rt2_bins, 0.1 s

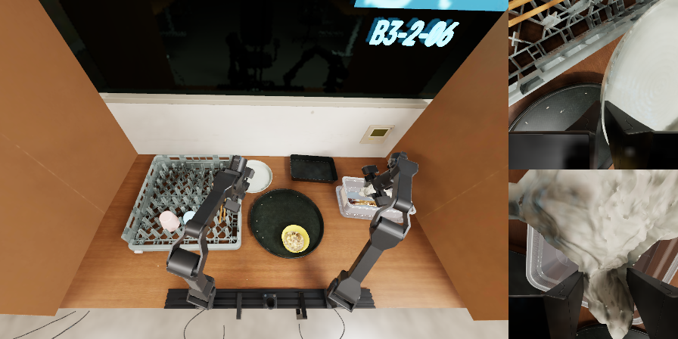R 411 -468 151, 24 3 -97, -96 -14 -24, 34. L 378 108 187, 42 -21 -89, 80 -38 46, 2. Camera -77 79 901, 63 -2 -78, 0 -100 2

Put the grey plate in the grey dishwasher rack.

0 128 128 127 136 123 129 185 128 128 128 128 128 128 255
